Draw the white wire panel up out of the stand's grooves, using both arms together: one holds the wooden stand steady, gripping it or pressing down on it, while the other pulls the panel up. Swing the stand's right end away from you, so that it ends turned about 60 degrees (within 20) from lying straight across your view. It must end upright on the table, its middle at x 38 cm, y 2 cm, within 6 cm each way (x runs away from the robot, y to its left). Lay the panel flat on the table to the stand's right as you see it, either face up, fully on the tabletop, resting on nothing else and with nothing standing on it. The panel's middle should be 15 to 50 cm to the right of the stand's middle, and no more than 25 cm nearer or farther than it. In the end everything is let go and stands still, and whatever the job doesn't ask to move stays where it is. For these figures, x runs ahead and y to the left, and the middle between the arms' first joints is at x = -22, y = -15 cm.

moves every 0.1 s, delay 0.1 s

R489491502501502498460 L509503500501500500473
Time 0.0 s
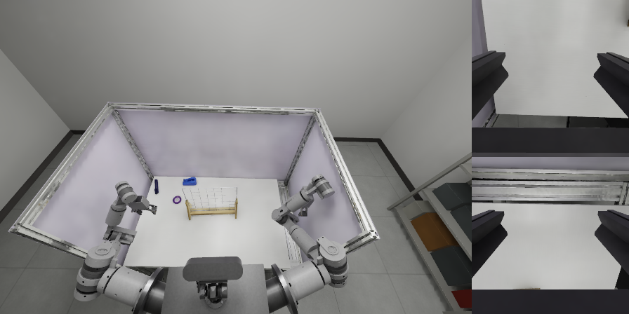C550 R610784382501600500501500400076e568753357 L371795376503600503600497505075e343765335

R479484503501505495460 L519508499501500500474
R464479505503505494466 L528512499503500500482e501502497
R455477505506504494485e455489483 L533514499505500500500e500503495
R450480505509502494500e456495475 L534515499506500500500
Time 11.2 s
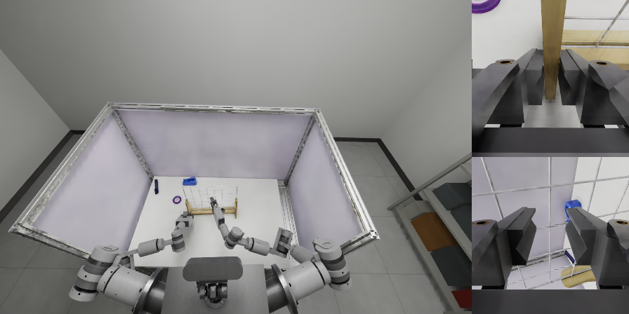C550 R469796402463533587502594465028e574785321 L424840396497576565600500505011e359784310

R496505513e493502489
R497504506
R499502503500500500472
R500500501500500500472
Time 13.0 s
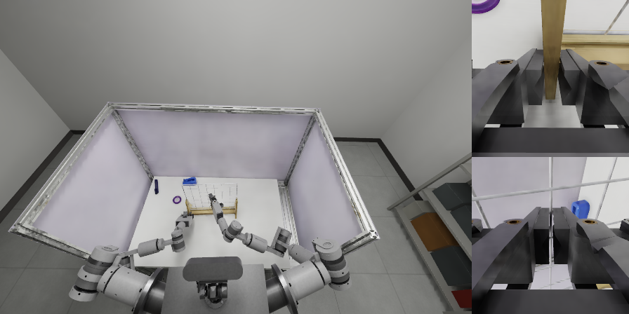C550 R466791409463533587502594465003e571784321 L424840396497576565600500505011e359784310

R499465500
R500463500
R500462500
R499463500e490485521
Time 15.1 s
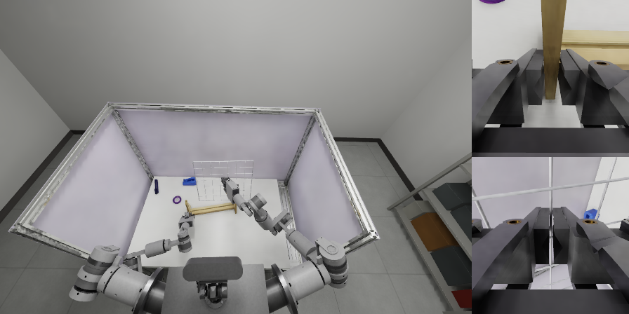C550 R492748414464552578503584445003e564765346 L425840394486576564598500521011e369787309

R553512509483501500498e511491513 L502500496500489500490
R550519508482501500498e510492510 L502500496500490500490
R547524508481501501498 L501499496500489500490
R542532507480501501498 L502499496500489499490
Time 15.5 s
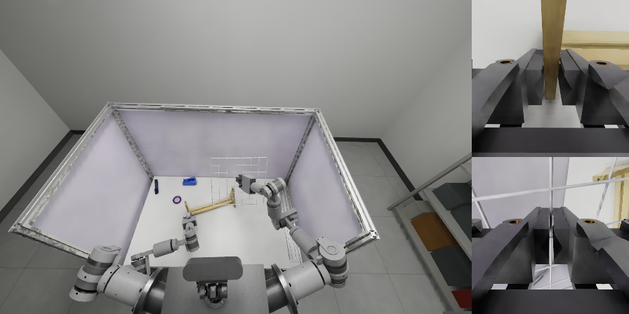C550 R512753418465568564503569428003e569762351 L425840393477576561594500535011e378788309

R537537505480501501498 L502500496500489499490
R531544504481501500498 L501500496500489500490e519496509
R527549504481501500498e508505498 L502500496500489500490e518494512
R521552502483501500498e504506495 L502499496500489500490
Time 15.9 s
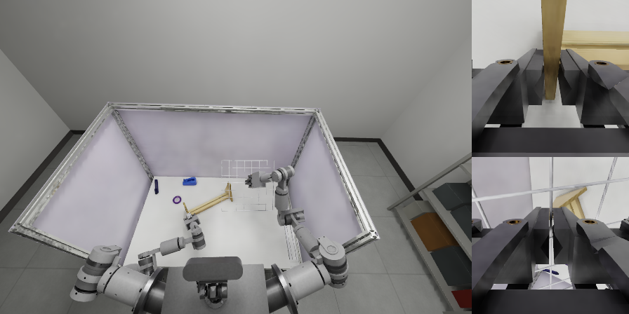C550 R528768421466584542502545411003e577760356 L425840392467576556586500551011e388787311

R516554501484501500498 L502499496500489500490
R512556500484500500498 L502500496500489500490
R510555500485501501498 L502500496500489500490e515492513
R507556500486501500498 L502500496500490499490e513491516
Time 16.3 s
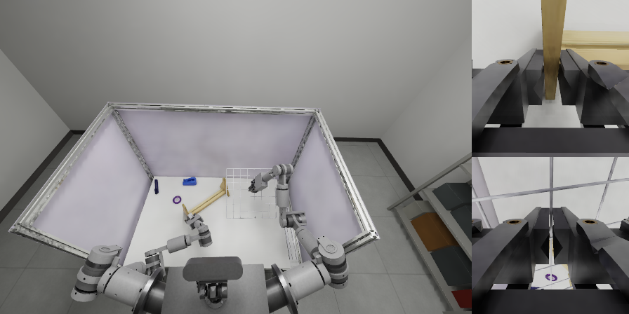C550 R536795422467593517502518402003e580763354 L426840389457576549575500566011e397785314

R506556500487501500498e497499500 L502499497500490500490
R504555499490500500498e496502497 L501499497500488500490
R502556499492501500498 L503499496500489499490
R501551499496501500498 L503500495500489500490e513490514
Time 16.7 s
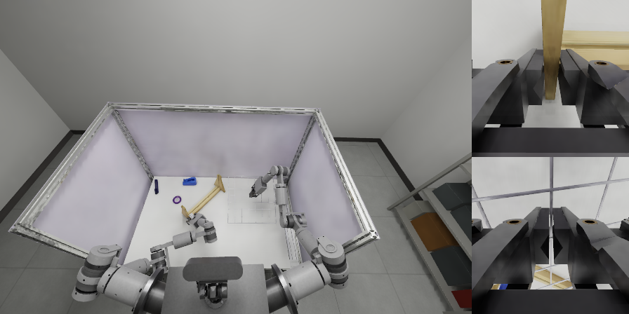C550 R538819423468595501501502400003e581764353 L426840388450576541563500577011e404781319

R501546500 L502500496500489500490e512488517
R500538499 L501499498500493500490
R500531499 L501499499500495500490
R500529500 L501500499500497500490
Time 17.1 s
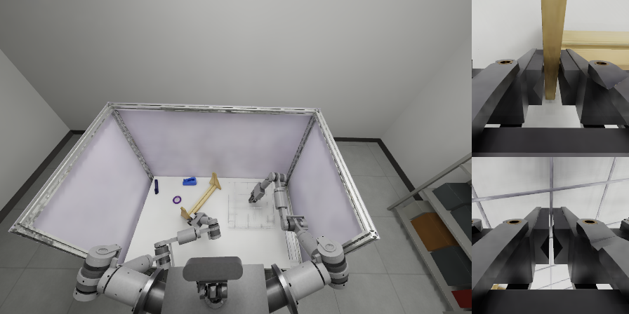C550 R539837422468595499500499400003e582767351 L427840387445576535553500585011e409778323

R500529499 Le495495511
R500522500 Le493495513
R500516500
R500511500e496501498
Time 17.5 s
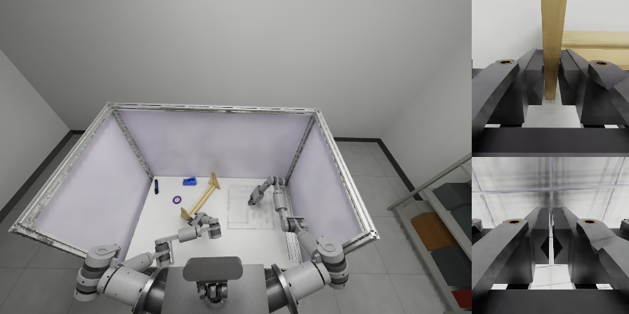C550 R538848422468595499500499400003e583768350 L427840386444576533550500586011e409776326

R500507499e495501498
R499503499 Le496497507
Le496497507
hold
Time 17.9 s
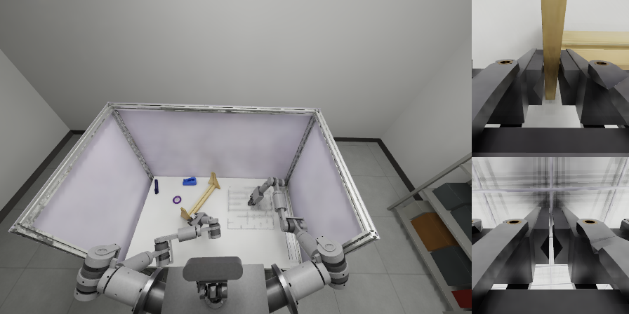C550 R538851422468595499500499400003e582768349 L427840386444576533550500586011e408775327

hold
hold
R500501500500500500524 L500500500500500500534
R500501500500500500524 L500500500500500500534
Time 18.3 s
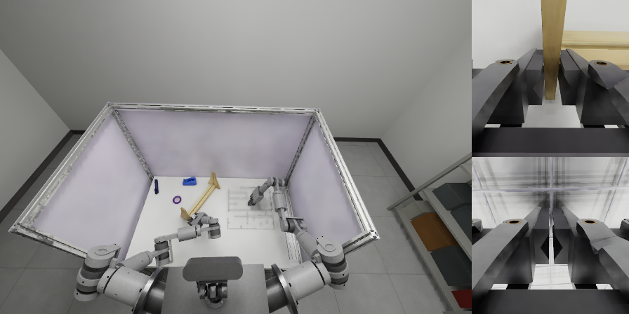C550 R538851422468595499500499400004e582768349 L427840386444576533550500586013e408775328

R500500500500500500520 L500500500500500500529
L500500500500500500510
hold
hold
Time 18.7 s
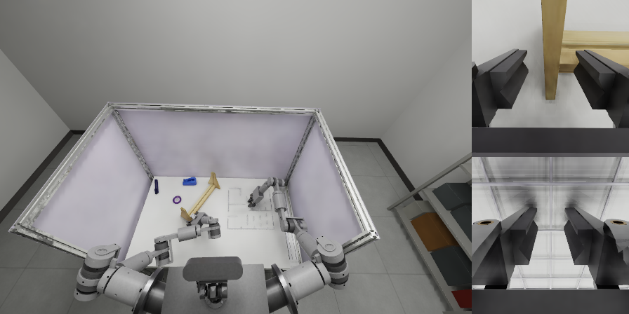C550 R538851422468595499500499400025e582768349 L427840386444576533550500586043e408775328

hold
R502491500 L505493497
R504483499 L510486494
R503470500 L514479491
R502460500 L518473489e512489509
R500459500 L518472490e511487512
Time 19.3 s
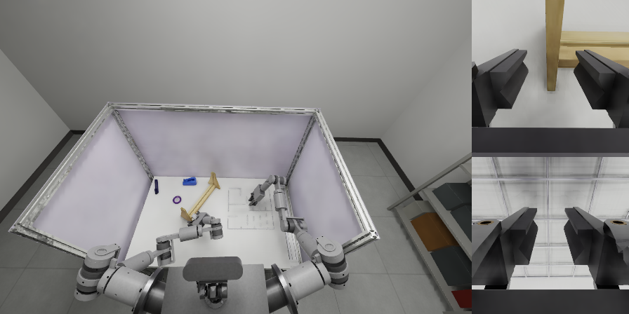C550 R540844422468595499500499400025e582768349 L430835384444576533550500586043e411774328

R500462500 L515472491
R500471501 L511479494
R500480501 L507486496
R500490500 L503493498e500494508
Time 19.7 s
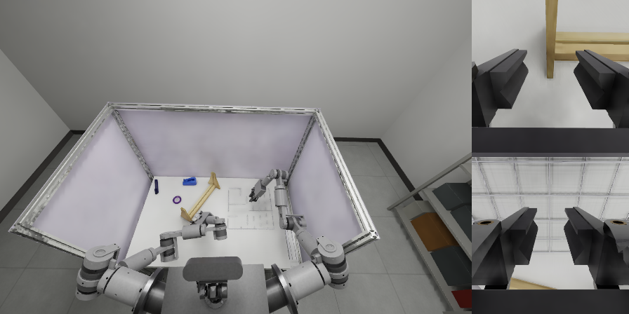C550 R539827422467595499501499400025e580765352 L437823380444576533551500586043e416769331

L501498500e498496507
hold
hold
hold
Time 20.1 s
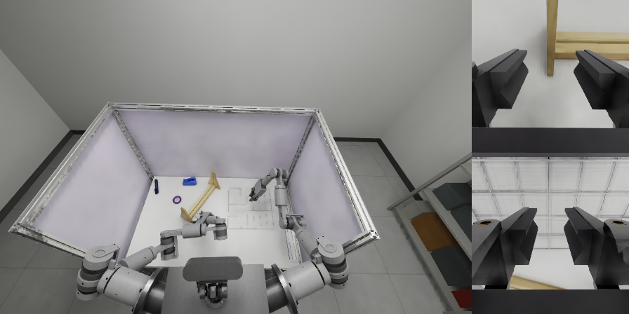C550 R539825422467595499501499400025e580764352 L439822379445577533551500586043e416768333

hold
hold
hold
hold
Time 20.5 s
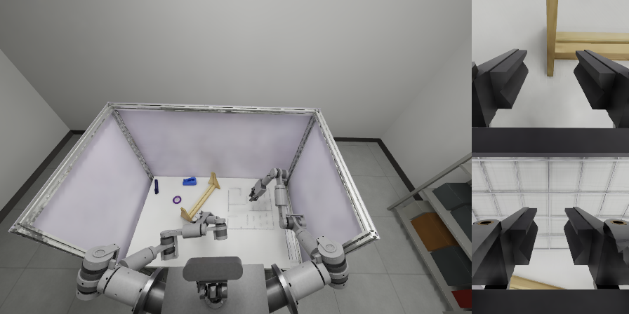C550 R539825422467595499501499400025e580764352 L439822379445576533551500586043e416768333

hold
hold
hold
hold
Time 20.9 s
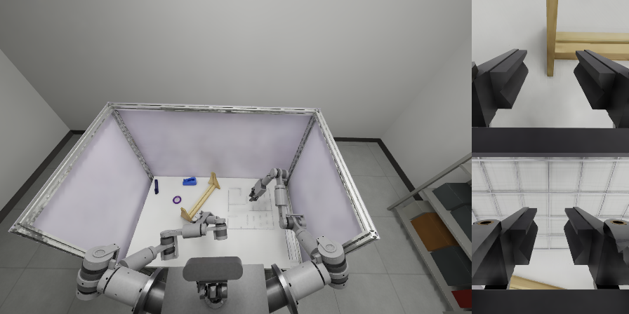C550 R539825422467595499501499400025e580764352 L439822379445576533551500586043e416768333

hold
hold
hold
hold
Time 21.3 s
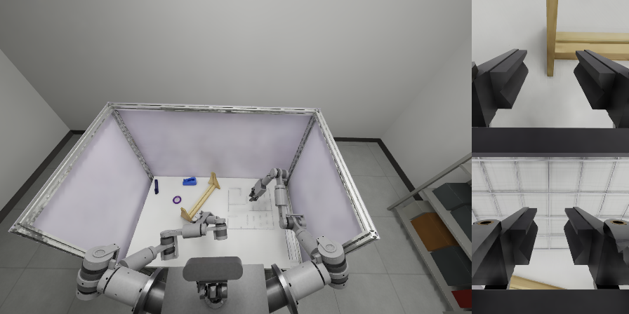C550 R539825422467595499501499400025e580764352 L439822379445576533551500586043e416768333

done
